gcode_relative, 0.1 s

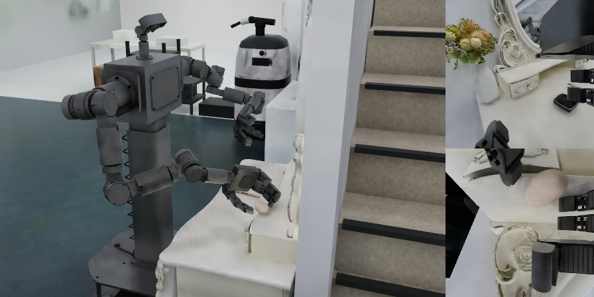R 554 -202 127, 68 -44 -59, -65 -73 -21, 71, tips -59 -52 145, -79 -134 144, -55 -152 142, -6 -90 64. L 352 428 163, 83 -4 -55, 4 -99 13, 113, tips -60 53 145, -86 178 129, -65 206 125, -11 105 32. Camera 942 -1679 892, -32 88 -34, 94 34 0

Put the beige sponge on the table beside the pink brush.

T1 G91 G1 X0.0 Y0.0 Z0.0 A0.0 B0.0 C0.0 S59.2
T1 M100 (index) 1.8 3.2 -1.4
T1 M100 (middle) 1.8 3.6 -1.4
T2 G91 G1 X0.0 Y0.0 Z0.0 A0.0 B0.0 C0.0 S114.8
